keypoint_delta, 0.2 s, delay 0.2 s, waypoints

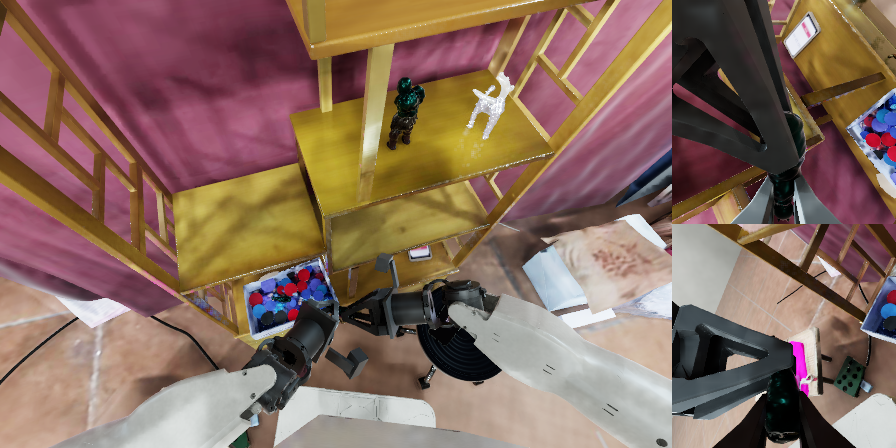R 23 643 147, -92 39 1, 33 78 54, 19. L -10 643 160, 42 63 65, -34 77 -53, 11. Base. Head 6 62. Camera 1099, 0 88 47, 100 0 0

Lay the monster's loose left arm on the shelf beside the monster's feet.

R500500500502505504497493495 L500500500502496502499503498 B500500500 E500500
